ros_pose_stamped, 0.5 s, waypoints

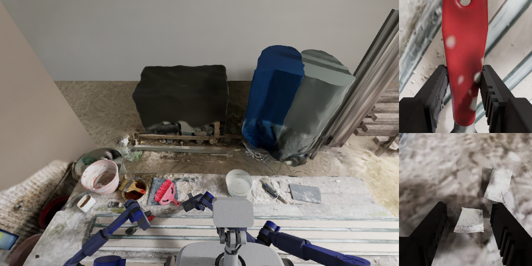R 509 178 18, 50 27 -83, 49 -87 1, 32. L 341 445 85, 3 -4 -100, -81 -59 0, 22. Camera -50 74 1318, 68 3 -74, 3 -100 -2
right_pose: {position: {x: 0.5089, y: 0.1777, z: 0.0185}, orientation: {x: -0.924, y: -0.244, z: -0.287, w: 0.070}}
right_gripper: {position: 0.0325}
left_pose: {position: {x: 0.3412, y: 0.4448, z: 0.0846}, orientation: {x: 0.892, y: -0.451, z: 0.025, w: 0.011}}
left_gripper: {position: 0.0223}

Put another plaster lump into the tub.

right_pose: {position: {x: 0.5091, y: 0.1776, z: 0.0173}, orientation: {x: -0.925, y: -0.243, z: -0.283, w: 0.070}}
right_gripper: {position: 0.0000}
left_pose: {position: {x: 0.3412, y: 0.4449, z: 0.0842}, orientation: {x: 0.892, y: -0.452, z: 0.024, w: 0.011}}
left_gripper: {position: 0.0000}
